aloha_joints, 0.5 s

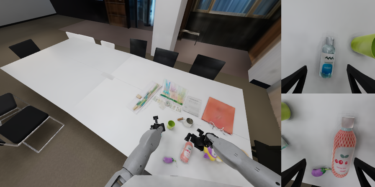R joints 15 -53 26 96 -115 -28 -42, 337 -351 127, 12 20 -97, -54 -81 -23, 89. L joints 1 -1 -35 -76 55 36 -42, 462 -98 107, 35 -21 -91, 8 -96 25, 72. Torso joints -30. Base. Camera 156 59 1007, 63 1 -78, 1 -100 -1
[0.022, -0.009, -0.608, -1.322, 0.963, 0.627, -0.733, 0.80, 0.254, -0.923, 0.449, 1.679, -2.006, -0.493, -0.740, 0.99, -0.030, 0.000, 0.000, 0.000]

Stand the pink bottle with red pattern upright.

[0.094, -0.042, -0.660, -1.243, 1.014, 0.702, -0.845, 0.79, 0.266, -0.954, 0.435, 1.644, -2.129, -0.556, -0.757, 1.00, -0.030, 0.000, 0.000, 0.001]
